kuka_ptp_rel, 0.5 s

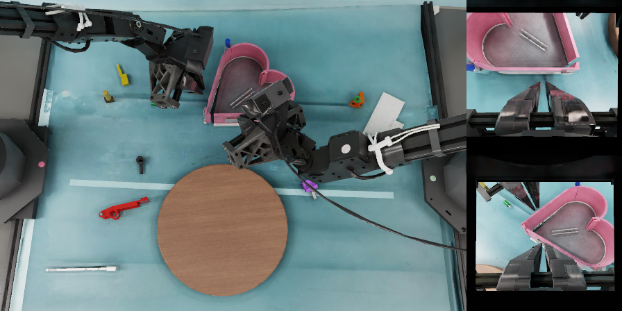R joints 5 19 26 101 -41 -59, 99 -5 80, 61 50 -62, 60 -80 -5, 3. L joints 36 12 32 -55 32 94, 174 79 44, -13 -56 -82, -97 24 -1, 7. Camera -184 37 815, 27 -3 -96, 2 -100 4

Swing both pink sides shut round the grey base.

R: PTP_REL {A1 2.43, A2 5.72, A3 -2.91, A4 0.14, A5 -4.65, A6 3.64}
R: GRIP(1.6)
L: PTP_REL {A1 -0.03, A2 -0.09, A3 0.04, A4 0.11, A5 0.07, A6 -0.09}
L: GRIP(6.7)
